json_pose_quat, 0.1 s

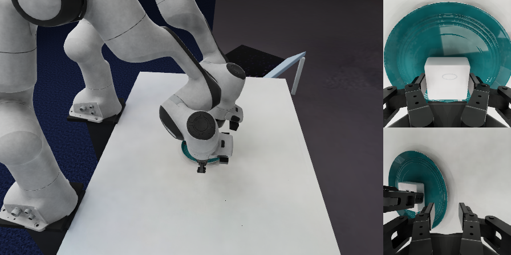R 455 -54 74, 0 50 -87, 1 -87 -50, 34. L 453 68 36, -27 0 -96, 0 -100 0, 54. Camera 482 -734 792, -7 76 -65, 100 10 0
{"right": {"position": [0.455, -0.054, 0.074], "rotation": [0.258, -0.966, -0.002, -0.001], "gripper": 0.034}, "left": {"position": [0.453, 0.068, 0.036], "rotation": [0.002, -0.990, -0.002, 0.138], "gripper": 0.054}}

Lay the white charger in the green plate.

{"right": {"position": [0.455, -0.053, 0.074]}, "left": {"position": [0.456, 0.067, 0.028], "rotation": [0.001, -0.992, -0.001, 0.129], "gripper": 0.020}}
